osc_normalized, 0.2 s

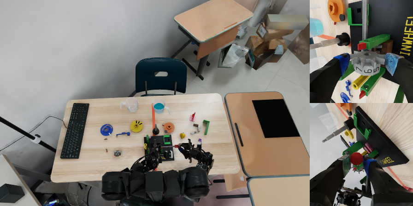R 256 -155 90, 54 68 -50, -62 -8 -78, 18. L 247 -24 87, 58 -20 -79, -81 -3 -59, 56. Camera -87 -10 1242, 50 0 -87, -3 -100 -2

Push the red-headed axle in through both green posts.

[0.003, 0.030, -0.001, 0.002, 0.005, -0.008, 0.91, 0.000, -0.004, 0.002, 0.000, 0.000, 0.000, 0.08]
